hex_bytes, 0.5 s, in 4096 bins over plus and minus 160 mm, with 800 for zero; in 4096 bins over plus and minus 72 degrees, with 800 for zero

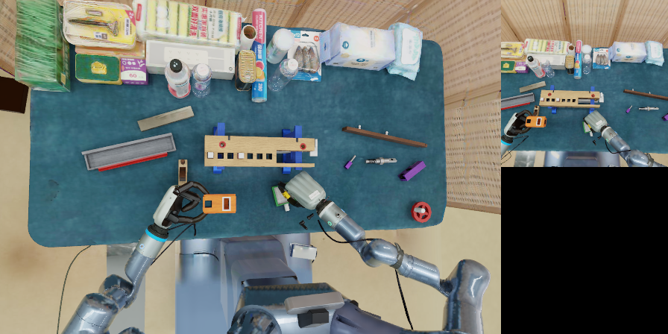R 297 907 -53, -39 86 -32, -64 0 77, 24, tips -17 97 115, -35 117 140, -40 78 98, -55 78 85, -68 79 71. L 36 714 -59, 87 -50 1, -1 0 100, 35, tips -6 96 120, 12 123 147, 17 79 86, 33 80 75, 51 81 70. Camera 948, 20 98 4, 98 -20 0

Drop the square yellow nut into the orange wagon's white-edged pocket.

96E7835C78ED78E585FFF800800800800800800800800800800800800800800800800800800800800800FFF80080080080080C803800800800800800800800800800
